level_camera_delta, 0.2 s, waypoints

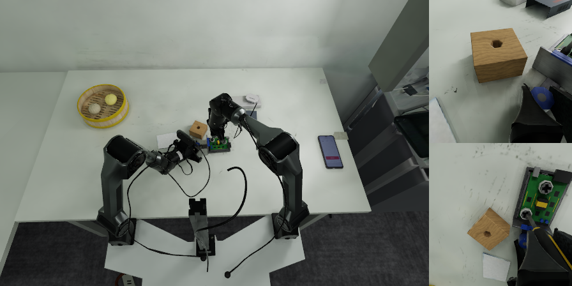R 12 864 543, -9 99 11, 32 14 -94, 23. L -63 953 531, 54 52 67, 78 0 -63, 24. Camera 972, 1 87 50, 100 -1 0

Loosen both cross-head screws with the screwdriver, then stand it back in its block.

R499506503500499499477 L500500500500500500476
